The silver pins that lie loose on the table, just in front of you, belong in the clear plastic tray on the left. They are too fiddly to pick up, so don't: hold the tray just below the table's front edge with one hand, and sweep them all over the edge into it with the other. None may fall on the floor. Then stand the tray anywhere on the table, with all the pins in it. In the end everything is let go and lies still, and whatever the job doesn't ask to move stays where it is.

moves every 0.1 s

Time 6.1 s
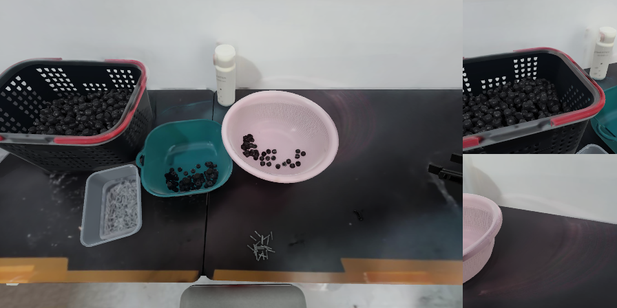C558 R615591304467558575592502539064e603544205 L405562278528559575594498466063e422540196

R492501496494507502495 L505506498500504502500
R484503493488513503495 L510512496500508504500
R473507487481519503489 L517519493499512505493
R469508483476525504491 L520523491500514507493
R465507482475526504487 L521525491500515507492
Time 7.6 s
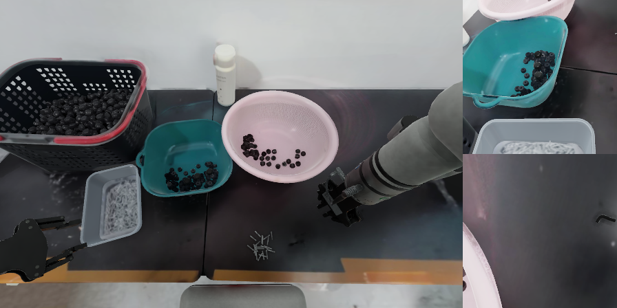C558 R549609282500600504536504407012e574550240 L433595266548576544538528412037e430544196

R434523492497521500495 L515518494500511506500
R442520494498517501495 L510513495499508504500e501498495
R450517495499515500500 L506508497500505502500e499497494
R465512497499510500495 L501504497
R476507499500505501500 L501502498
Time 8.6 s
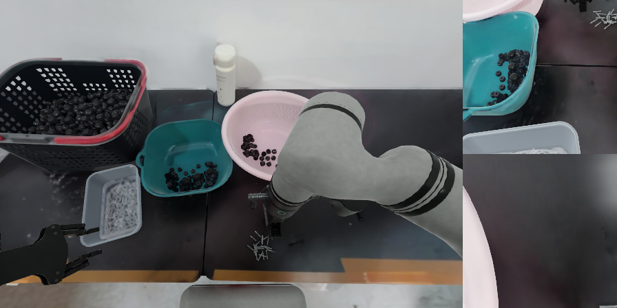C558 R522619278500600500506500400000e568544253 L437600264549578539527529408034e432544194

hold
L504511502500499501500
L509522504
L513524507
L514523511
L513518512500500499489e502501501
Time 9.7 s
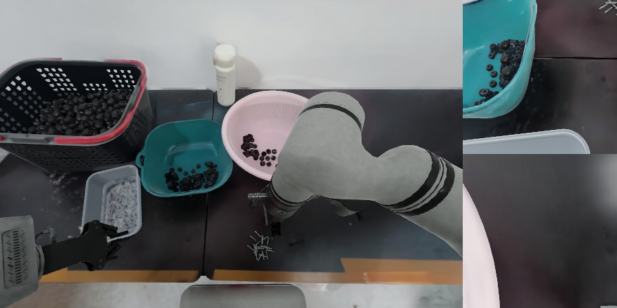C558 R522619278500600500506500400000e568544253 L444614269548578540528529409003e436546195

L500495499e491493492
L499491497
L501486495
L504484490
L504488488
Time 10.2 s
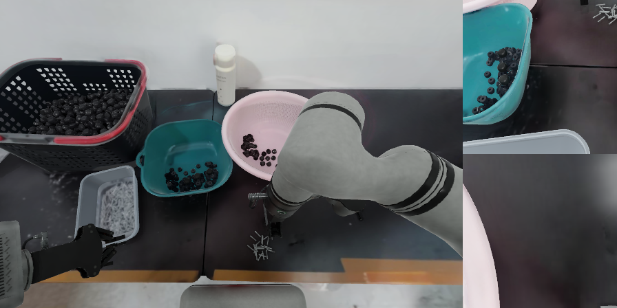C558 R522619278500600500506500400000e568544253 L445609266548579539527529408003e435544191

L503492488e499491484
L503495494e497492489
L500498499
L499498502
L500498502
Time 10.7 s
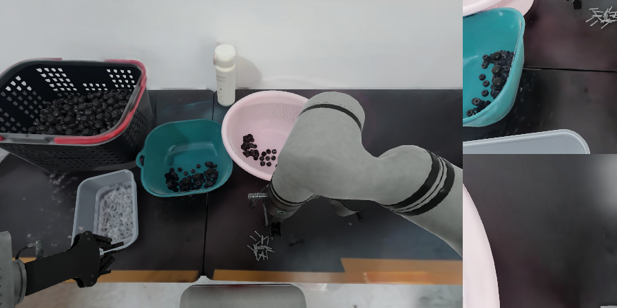C558 R522619278500600500506500400000e568544253 L446608263548579539528529408003e435542187

L500498502
L500498502
L500498502
L500498502
L500498502
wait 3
L502499489500502500498
L505499476500504500498
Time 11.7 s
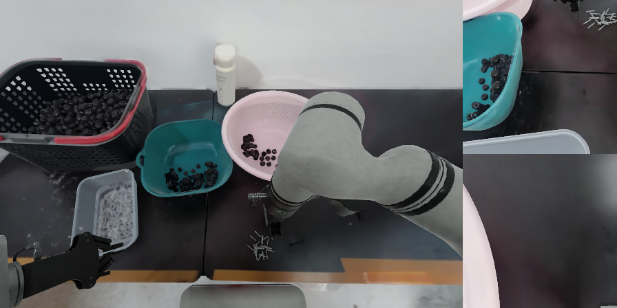C558 R522619278500600500506500400000e568544254 L447607261549578539525530408003e435541186

L509500457499508500498
Re509492513 L512499447499511500498
Re511489516 L515499450498520499498
R502499503 L516499457498528499498e477488497
L516499470499532499498e470494510
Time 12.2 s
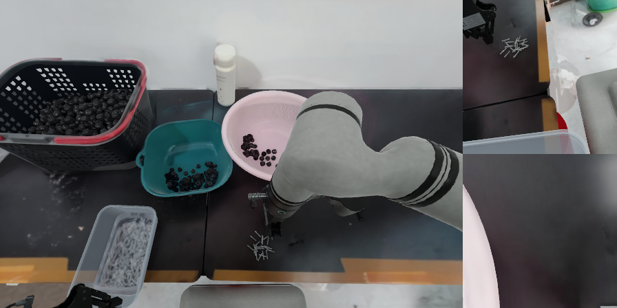C558 R522619278500600500506500400000e570541258 L453607238559578519491529405003e432535180

L514500477499533500498
Re507490512 L512500481500533500498
Re508488515 L512500480500533500498
R502499503 L512500480499533500498
R501500501 L511500481499534500498
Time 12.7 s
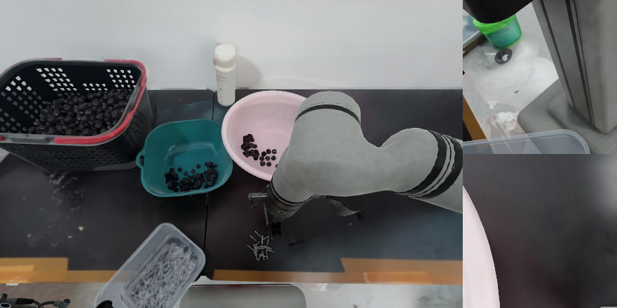C558 R522619278500600500506500400000e572538261 L460607228559578481438529427003e421537193

L510500482500534500498
Re503493507 L511500482500533500498
Re503492509 L514508483500533501498
R500499502 L518516484500533500498
L522530491500524500498e513514533
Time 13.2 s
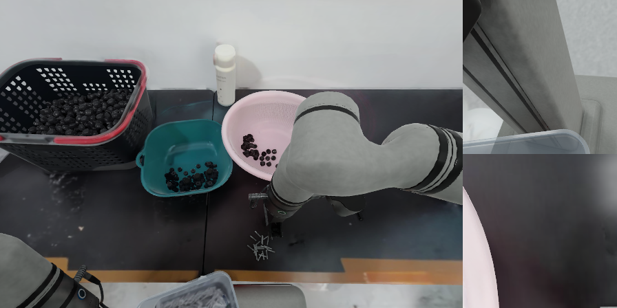C558 R522619278500600500506500400000e573536263 L468612220539578452408529473003e420543210

L523543497499515500498e519515527
R497502497500504500500 L524549500500512500498
R494504495500509500500e496501499 L526548499500511500498
R493509493499508500500e495503497 L529543501500508500498
R493511495500506500500 L532539505500506500498
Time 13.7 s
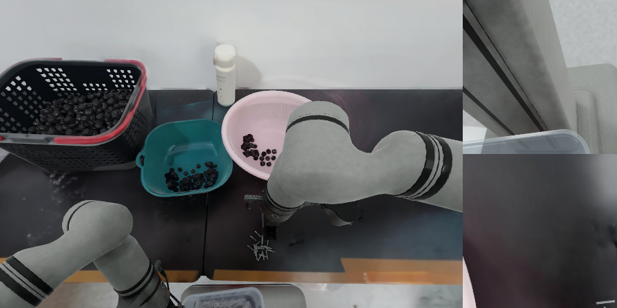C558 R520621277500600500495500400000e571537263 L480637220529578445405528490003e433550223

R496508496500504500500 L538521512500496499498e521505520
R498505497 L542505517500486499498e510502510
R500504499 L537500516500485499498
R500504499 L531500513500487500498
R500504499 L523500509500490499498
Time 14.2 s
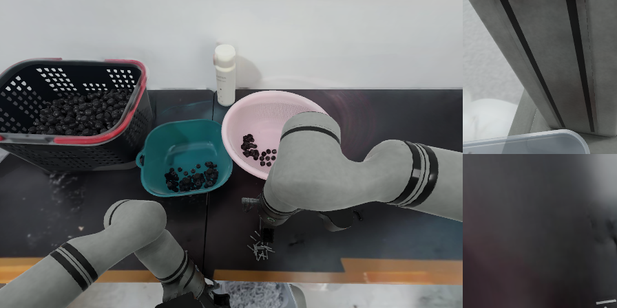C558 R520624276500600500493500400000e570538262 L498640228540579453409529470003e440551227

R500504499 L515499504500494499498e497499504
R500504498 L507499500499497500498e494498506
R500504498
R500504498
R500504498
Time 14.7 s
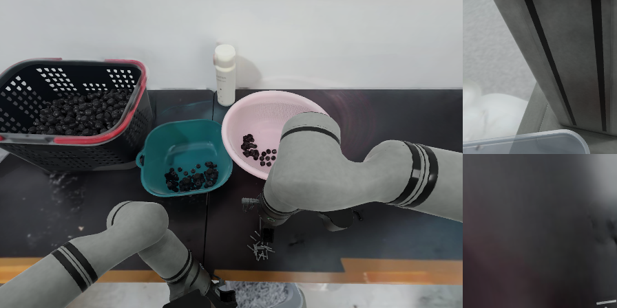C558 R520624276500600500493500400000e570538262 L501640229543578455411529466003e439551228

R500504498
R500504498
R500504498
R500504498
R500504498
R500504498
R500504498
R500504498
R500504498
R499501497
R499499496
R499499490
R499500484
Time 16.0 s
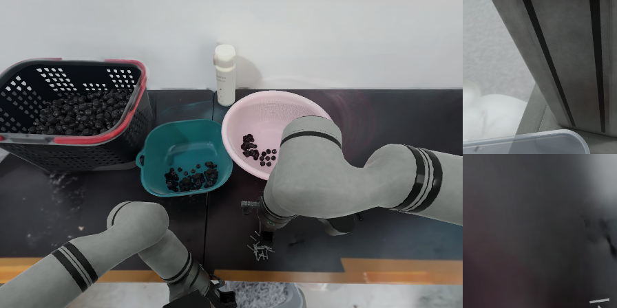C558 R519623274500600500492500400000e571539261 L501640229542578455410529466003e439551228

R499501476500499500500
R498500471500497500500
R498500468499494500500e500514481
R498501469499491500500e500515479
R499501468499491500500
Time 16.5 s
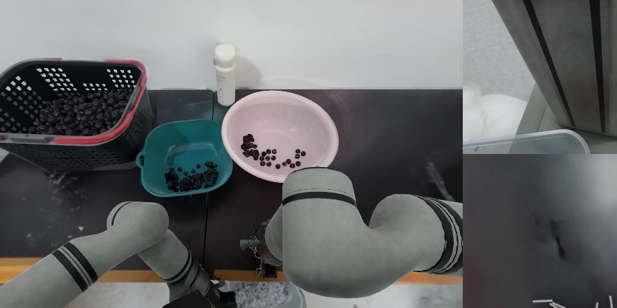C558 R519623260500600501503501400000e571544254 L501640229542578455410529466003e439551228

R500500469499491500500
R503500469495493500500
R503500469491494499500e500508487
R503496480494497499500e498506489
R500492491
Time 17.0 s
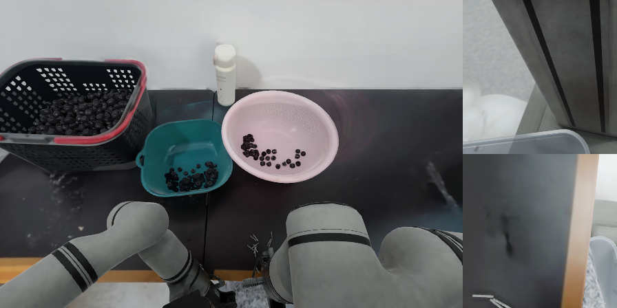C558 R520622247501600493513493401000e571546250 L501640229542578455410529466003e439551228

R504494511500503500500
R509497525501507500500
R516499538504510500500
R518499543504511500500
R519499546504511500500
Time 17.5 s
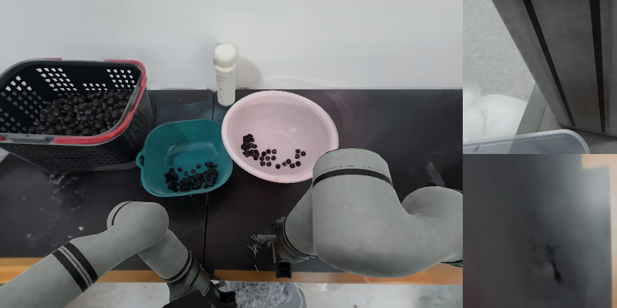C558 R526621263500600497499497400000e576544252 L501640229543578455410529466003e439551228

R518498546504511500500
R511499526503506499500e504499501
R504500507e499502497
R499500498
hold
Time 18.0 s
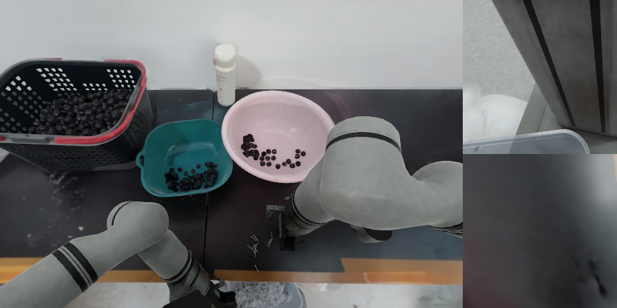C558 R529620272500600500491500400000e578543254 L501640229543578455410529466003e439551228

hold
R492503509500504500500
R485506518500507500500
R486506511500504501500
R493507500
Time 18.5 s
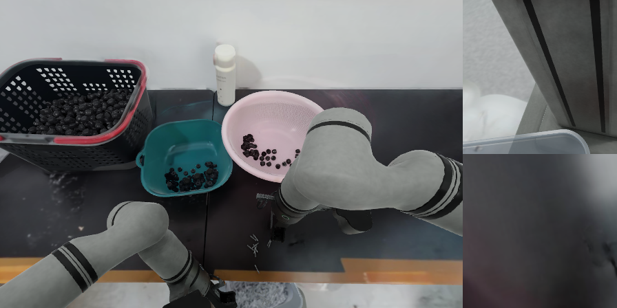C558 R526623277500600500485500401000e574543255 L501640229543578455410529466003e439551228

R497505491
R498502485
R497500479500499500500
R497500476500498500500
R496501475499496500500
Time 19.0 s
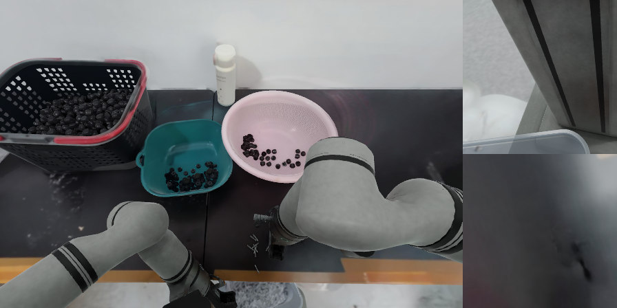C558 R524623268500600500488500401000e574545251 L501640229543578455410529466003e439551228

R497501476499496500500
R497500475500496500500
R497500474500496500500
R498500474499496500500
R498500475499496500500e499509481
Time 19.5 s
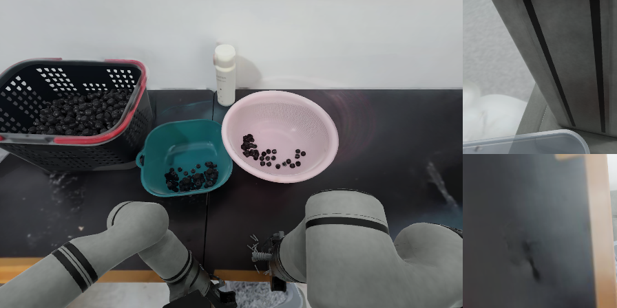C558 R523623255500600500496500400000e574548247 L501640229543578455410529466003e439551228

R499500476496496501500e497508482
R498500474492498501500
R500496484494500500500
R499491492
R493494514501497500500
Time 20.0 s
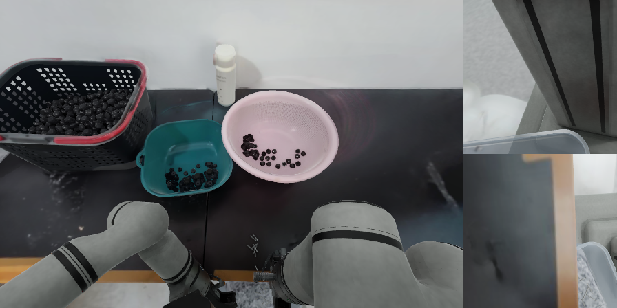C558 R523622248500600493499493400000e573549244 L501640229543578455410529466003e439551228

R487499532502494500500
R483500544503493501500
R481499548504493501500
R480499549504493501500
R480500549504492501500
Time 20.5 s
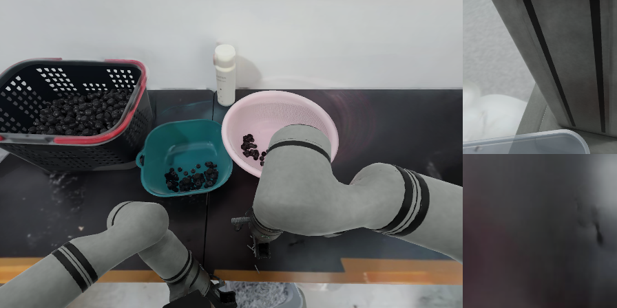C558 R515622271500600498512498401000e565542256 L501640229543578455410529466003e439551228

R488503527503495500500e490483521
R495505504e500490513
R501503491
R502501487
R503501478
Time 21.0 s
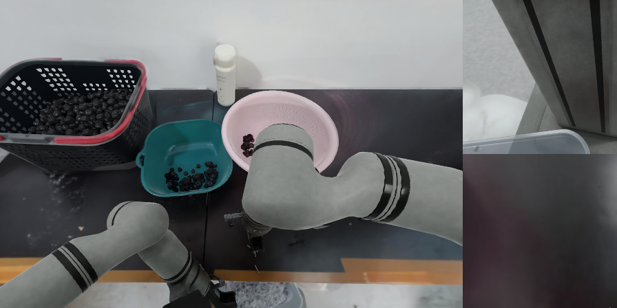C558 R513623271500600501515501401000e564539260 L501640229543578455410529466003e439551228

R504501473500499500500e510502499
R504500470499498500500e509502498
R506500473500497500500
R506501471499498500500
R505501470
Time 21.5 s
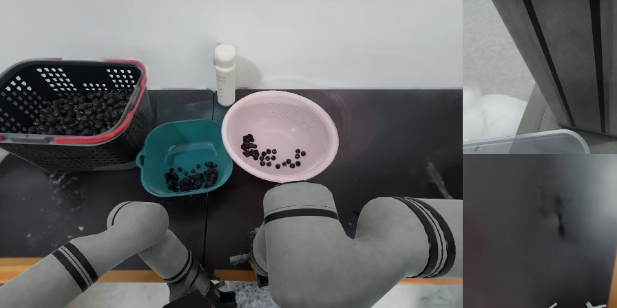C558 R515623256500600500518500402000e568541257 L501640229543578455410529466003e439551228

R505500470495499499500
R505500470491498498500
R503495481494499499500e499506491
R501491492e499505493
R505494512500499501500
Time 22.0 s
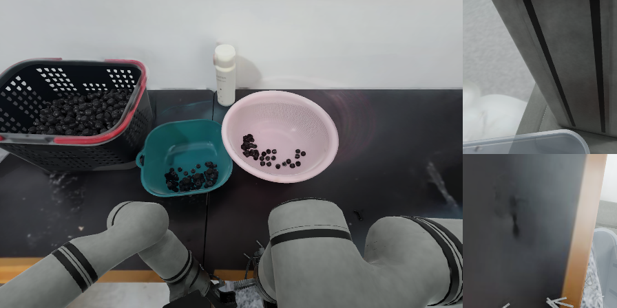C558 R517621248501600492521492403000e569543254 L501640229543578455410529466003e439551228

R510498529502497501500
R518499545504497500500
R519498550504496500500
R521499553505496500500
R519498552505496501500
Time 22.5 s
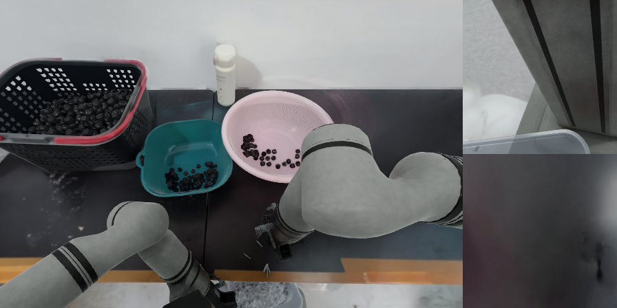C558 R525621270500600498529498404000e576538261 L501640229543578455410529466003e439551228

R512499531503498501500
R504499510
hold
hold
hold
R489501497500501500500
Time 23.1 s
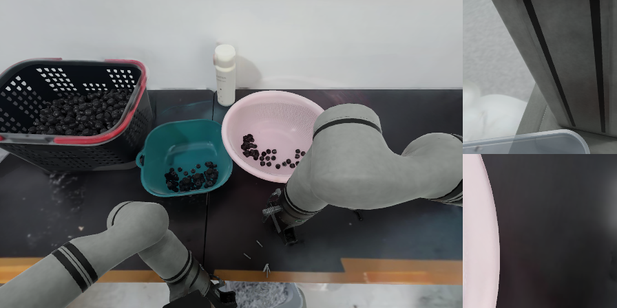C558 R527620276500600500529500404000e577536263 L501640229543578455410529466003e439551228

R478503493500503500500
R468503490500503500500
R465504489500503500500
R478505491e482494505
R492506494e497492508
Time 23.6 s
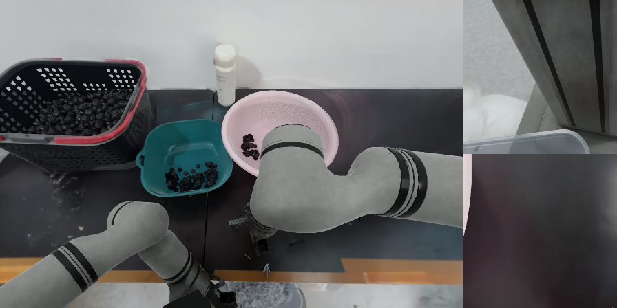C558 R514623271500600500525500403000e567536263 L501640229543578455410529466003e439551228

R504504494
R505501488
R508501480
R510501477
R510501475
